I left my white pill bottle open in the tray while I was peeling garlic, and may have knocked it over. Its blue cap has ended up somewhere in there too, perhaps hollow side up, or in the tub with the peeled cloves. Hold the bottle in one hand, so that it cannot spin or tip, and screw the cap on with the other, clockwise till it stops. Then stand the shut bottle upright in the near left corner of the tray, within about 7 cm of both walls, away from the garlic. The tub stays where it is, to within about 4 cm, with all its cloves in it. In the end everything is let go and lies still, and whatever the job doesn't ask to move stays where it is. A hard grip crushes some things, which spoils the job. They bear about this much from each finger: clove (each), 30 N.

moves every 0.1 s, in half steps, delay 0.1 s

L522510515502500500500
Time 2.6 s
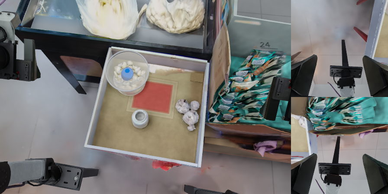C572 R593641287505589545599502486087 L417640315505589546599501488087

L545520532503500497500
L588544529499508496500
L617560520494514493500
L631572504490518494500
L630572493493518496500
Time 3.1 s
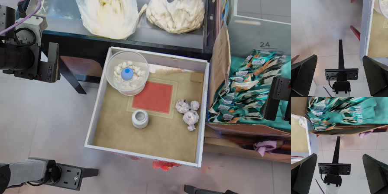C572 R593641287505589545599502486087 L435649316512590541597498476087

L628572486495516497500
L629570479500516498500
L631568479505516497500
L631568479509516496500
L632568483513514495500
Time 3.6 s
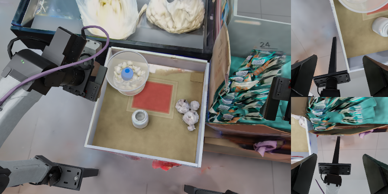C572 R593641287505589545599502486087 L463664308519592534590497457087

L636568484517514494500
L630566483519510493500
L621564481518508491500
L600556479516506490500
L585550476514504490500
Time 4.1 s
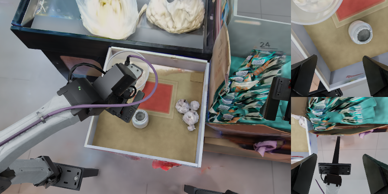C572 R593641287505589545599502486087 L485677301526590536583499444087

L564540475509502494500
L549534475507502496500
L530526482
L517522487504498499500
L509516496
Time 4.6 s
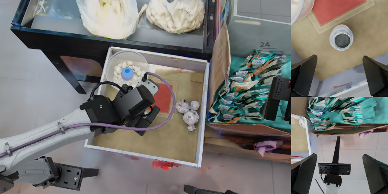C572 R593641287505589545599502486087 L496683294531587538580498440087

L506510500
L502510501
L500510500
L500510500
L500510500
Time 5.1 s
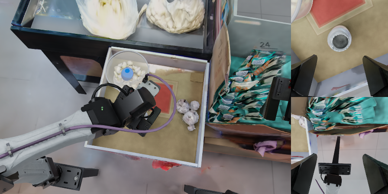C572 R593641287505589545599502486087 L497684294531587539580498440087

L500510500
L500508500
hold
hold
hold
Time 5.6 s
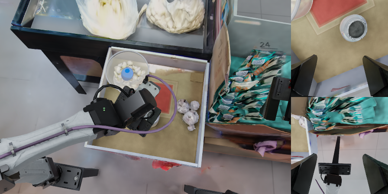C572 R593641287505589545599502486087 L497685294530587540581499441087

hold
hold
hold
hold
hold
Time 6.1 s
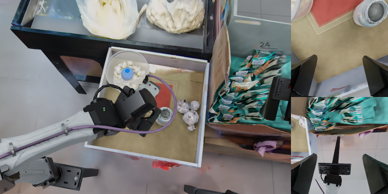C572 R593641287505589545599502486087 L497685294530587540581499441087

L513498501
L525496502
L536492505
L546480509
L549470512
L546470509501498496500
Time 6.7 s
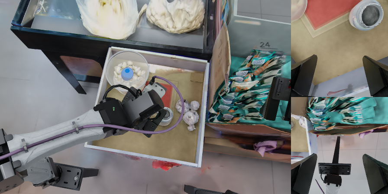C572 R593641287505589545599502486087 L503687294530587539580499440087

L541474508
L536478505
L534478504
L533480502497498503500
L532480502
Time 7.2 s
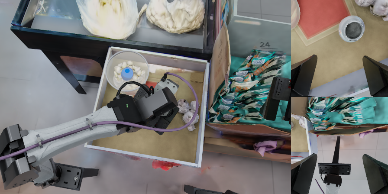C572 R593641287505589545599502486087 L512684296531587539580498440087

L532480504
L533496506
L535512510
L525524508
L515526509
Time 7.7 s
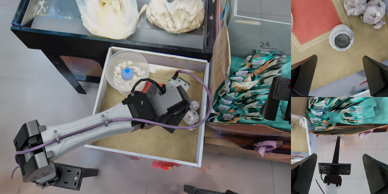C572 R593641287505589545599502486087 L519686297530587538581498441087

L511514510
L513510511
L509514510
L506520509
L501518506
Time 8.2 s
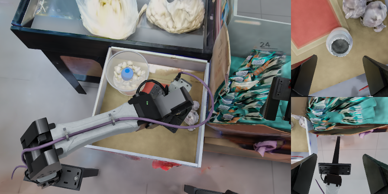C572 R593641287505589545599502486087 L521690298530587538581498441087

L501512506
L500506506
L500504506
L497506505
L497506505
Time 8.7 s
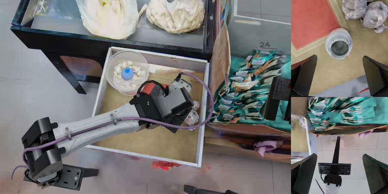C572 R593641287505589545599502486087 L521691298530587538581498441087

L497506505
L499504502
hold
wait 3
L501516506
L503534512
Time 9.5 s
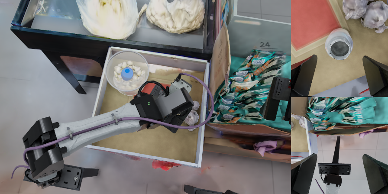C572 R593641287505589545599502486087 L521691298530587538581498441087

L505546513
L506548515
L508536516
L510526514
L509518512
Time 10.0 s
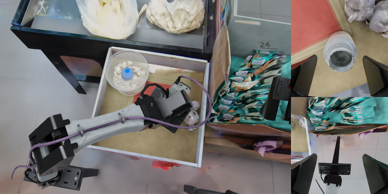C572 R593641287505589545599502486087 L522700299528588538581499442087

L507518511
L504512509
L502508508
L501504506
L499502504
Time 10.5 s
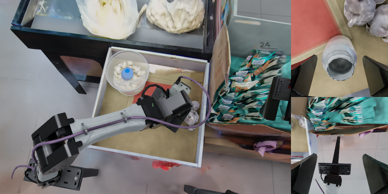C572 R593641287505589545599502486087 L523702300529587539581498442087

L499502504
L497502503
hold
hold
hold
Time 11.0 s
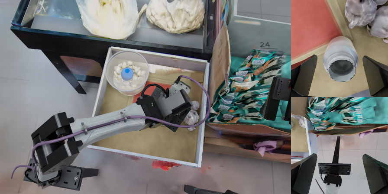C572 R593641287505589545599502486087 L523702301529587539581499442087

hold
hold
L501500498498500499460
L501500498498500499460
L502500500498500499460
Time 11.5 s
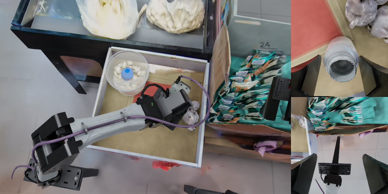C572 R593641287505589545599502486087 L523702301530587539581499441066

L500500500500500500460
L500500500500500500460
L500500500500500500460
R473494530519486503500 L490492494499500504490
R445488559537472509500 L481484488498498507490
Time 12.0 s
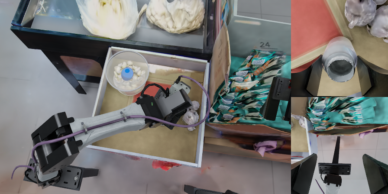C572 R593641288505589545599502486087 L523702301530587538581498441062

R398484553552452511500 L470456481496498509490
R364474535563440513500 L463430470492498510490
R344464505569428511500 L485388456474494488490
R340454489573422510500 L514350449459490461490
R343464482571418513500 L537312466452484432490
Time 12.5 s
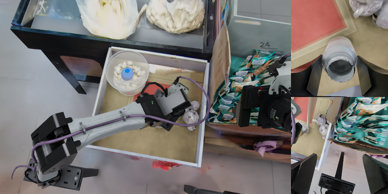C572 R571642290482575564598508518087 L519700297525592531581498442062

R342476481568414514500 L544290487449480414490
R353500492554418517500 L531290498451480413490
R365514506544422520500 L522300496453482415490
R392524521530438519500 L516324490458484424490
R409528525521448519500 L508342483462488431490
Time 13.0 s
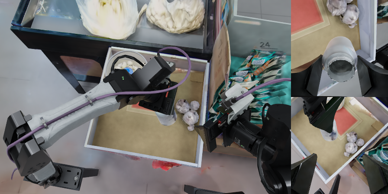C572 R544647284443553563577506564087 L521676300556582512579451463062

R428516518519458516500 L498370478468492446490
R442512507516464514500 L494390477474494455490
R456502497515472511500 L498404478482498463490
R465496492515478509500 L501410479490500468490
R476492494512484507500 L506414482497502472490
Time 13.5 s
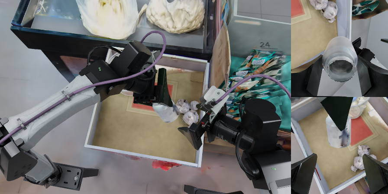C572 R533654286428546552561508578087 L518665300571570503569430482062

R482490494510488506500 L506422484502502475490
R486488495509490504500 L506426484505502478490
R488488495509490504500 L507428486505502478490
R488490495507490504500 L507430486505502480490
R490490494507492504500 L507428486505502480490
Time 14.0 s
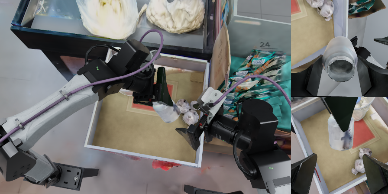C572 R532654286426544551560508580087 L519664299573569502568428484062

R493492496507494502500 L505434488507502480490
R495494497504496501500 L506450492506502484490
R497494497 L505474497504502491490
L504498499
L502510501
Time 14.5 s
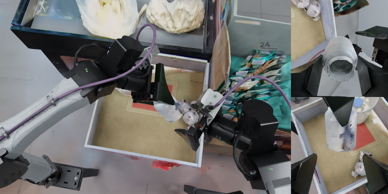C572 R531653285424542550557506582087 L519654297579561503560423481062

L502510501
L503510503
L501510504
L501510504
L501508504
L502508501
L500508502
L501508504
L501508504
L500508502
L500504502
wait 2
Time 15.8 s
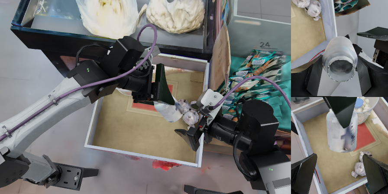C572 R531653285424542550557506582087 L519655298579561502561423481062

R488506509502500500500
R478512518
R469518531504500499500
R470526543
R475532546500506498500
R476532543500508498500
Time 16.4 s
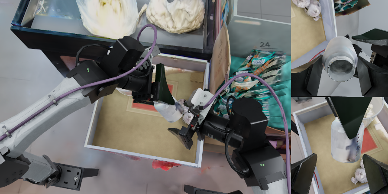C572 R524654287421541546552504585087 L519655298579561502561423481062

R481526538500510498500
R482524534498510500500
R487524530498510500500
R489524530498510500500
R494522524498510499500
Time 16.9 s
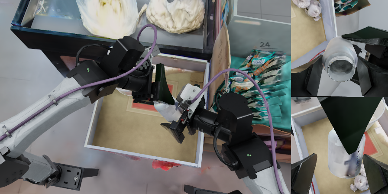C572 R520656291422541547552503585087 L519655298579561503561423481062

R499520519496510499500
R502518516496510499500
R504518516496508499500
R503518514496508499500
R503518514496508499500
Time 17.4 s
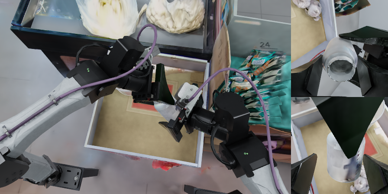C572 R520657292422541548553502585087 L519655298579562503561423481062

R503516512496506499500
R502510508
R501504506
hold
hold
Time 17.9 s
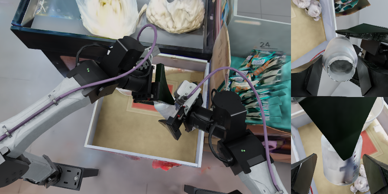C572 R520659293424542549555504583087 L519655298579562503561423481062

hold
hold
R500502498500500500460
R500502498500500500460
R500500498500500500460
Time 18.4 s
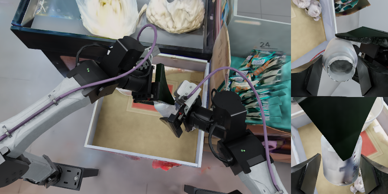C572 R520659294424542550556503583067 L519655298579562503561423481062

R499500496500498500460
R500500498500498500460
R500498498500498502460
hold
R499498496
R497500495
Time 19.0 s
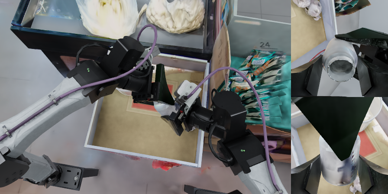C572 R520659294424542550556503583062 L519655298579562502561423481062

R497498495
R499498494
R499498496
R499498494
R497498495
R497498495
R499498494
R499498494
R499498494
R497498495
R499498494
R499498496
R499498496
R497498497
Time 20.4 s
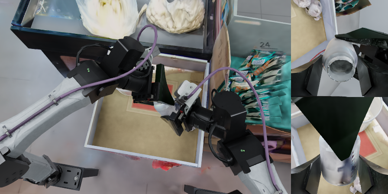C572 R520659294424541550556503583062 L519655298578562503561423481062

R497498497
hold
L502498500500500500516
L502498500500500500516
L500498500500500500515
R506498507501506498490 L498508499
